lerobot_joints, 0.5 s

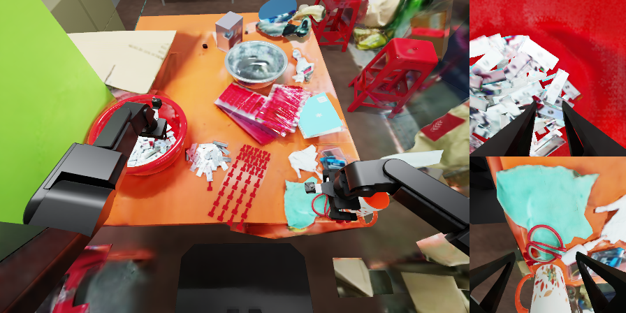R joints -13 44 41 -94 -25 52 68, 388 -263 63, 0 0 -100, 100 -6 0, 99. L joints 34 -20 -18 47 23 -10 -67, 645 323 51, 19 0 -98, -16 -99 -3, 41. Torso joints 62. Base. Camera 217 26 642, 49 1 -87, 0 -100 -1
{"right_j1.pos": -13.1, "right_j2.pos": 44.2, "right_j3.pos": 41.3, "right_j4.pos": -94.1, "right_j5.pos": -25.5, "right_j6.pos": 51.9, "right_j7.pos": 68.3, "right_grip.pos": 99, "left_j1.pos": 34.1, "left_j2.pos": -20.1, "left_j3.pos": -17.7, "left_j4.pos": 46.7, "left_j5.pos": 22.7, "left_j6.pos": -10.4, "left_j7.pos": -66.8, "left_grip.pos": 41, "t1.pos": 62.1, "forward.pos": 0.0, "left.pos": 0.0, "turn_left.pos": 0.0}

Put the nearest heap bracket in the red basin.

{"right_j1.pos": -13.1, "right_j2.pos": 44.2, "right_j3.pos": 41.3, "right_j4.pos": -94.1, "right_j5.pos": -25.5, "right_j6.pos": 51.9, "right_j7.pos": 68.3, "right_grip.pos": 99, "left_j1.pos": 28.3, "left_j2.pos": -22.6, "left_j3.pos": -14.5, "left_j4.pos": 69.2, "left_j5.pos": 23.8, "left_j6.pos": -4.5, "left_j7.pos": -75.8, "left_grip.pos": 42, "t1.pos": 62.1, "forward.pos": 0.0, "left.pos": 0.0, "turn_left.pos": 0.0}
